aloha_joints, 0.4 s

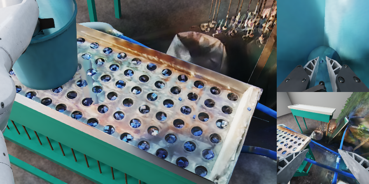R joints -62 -27 71 -104 73 53 -8, 554 -292 240, 78 22 -59, 29 -96 2, 82. L joints -1 -48 28 -23 -127 46 16, 612 587 150, 46 33 -83, 55 -84 -3, 19. Camera 3 2 865, 57 23 -79, 36 -93 -2
[-0.024, -0.829, 0.492, -0.400, -2.220, 0.799, 0.272, 0.23, -1.076, -0.469, 1.246, -1.816, 1.274, 0.919, -0.134, 0.99]

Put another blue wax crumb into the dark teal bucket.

[-0.031, -0.822, 0.491, -0.415, -2.221, 0.794, 0.276, 0.25, -1.076, -0.469, 1.246, -1.816, 1.274, 0.919, -0.134, 0.99]
